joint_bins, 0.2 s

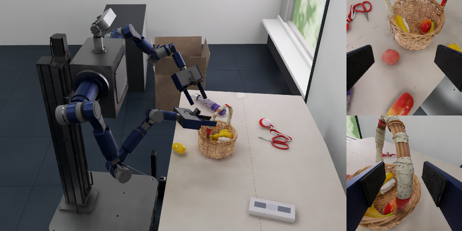R joints -76 92 48 -113 -19 58 13, 516 -14 208, 88 35 -31, 42 -89 19, 52. L joints -116 -53 146 -138 -24 76 -31, 443 199 193, 50 -47 -73, -68 -73 1, 86. Camera 504 -1558 1290, -9 82 -56, 99 11 0

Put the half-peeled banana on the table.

150 111 136 132 185 122 116 153 90 100 138 165 93 149 127 255
